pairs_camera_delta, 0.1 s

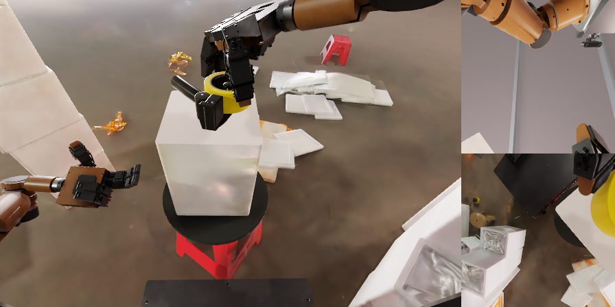R 15 -137 484, 10 82 56, 12 55 -82, 89, tips -88 -60 159, -142 -168 144, -108 -179 149, -37 -90 43, -19 -109 36. L -407 15 628, 15 -63 -76, 77 55 -31, 151, tips -95 46 167, -181 205 115, -157 229 111, -37 90 43, -18 109 35. Base. Head 0 46. Camera 690, 1 -69 -72

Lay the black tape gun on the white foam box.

R: position x=-13 y=-13 z=+30 rotation rx=-0.6 ry=+1.8 rz=+2.7 grip=-2 index index_x=+0 index_y=+0 index_z=+0 middle middle_x=+0 middle_y=+0 middle_z=-1 ring ring_x=+0 ring_y=+0 ring_z=+0 little little_x=+0 little_y=+0 little_z=+0 | L: position x=+0 y=+0 z=+0 rotation rx=+0.0 ry=+0.0 rz=+0.1 thumb thumb_x=+0 thumb_y=+0 thumb_z=+0 index index_x=+0 index_y=+0 index_z=+0 middle middle_x=+1 middle_y=-1 middle_z=+0 little little_x=+0 little_y=+0 little_z=-1 | base forward=+0 left=+0 turn_left=+0.0 | head pan=+0.0 tilt=-0.1
